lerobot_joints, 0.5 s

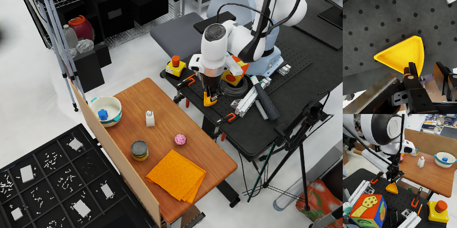R joints -2 -2 9 -168 1 161 16, 303 41 59, -10 2 -99, 20 98 0, 27. Camera 871 544 939, -34 -48 -81, -81 58 0
{"j1.pos": -2.2, "j2.pos": -1.5, "j3.pos": 8.9, "j4.pos": -168.0, "j5.pos": 0.9, "j6.pos": 160.5, "j7.pos": 16.5, "grip.pos": 30}

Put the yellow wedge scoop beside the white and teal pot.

{"j1.pos": -2.5, "j2.pos": -0.5, "j3.pos": 8.8, "j4.pos": -168.0, "j5.pos": -0.2, "j6.pos": 161.7, "j7.pos": 17.7, "grip.pos": 31}
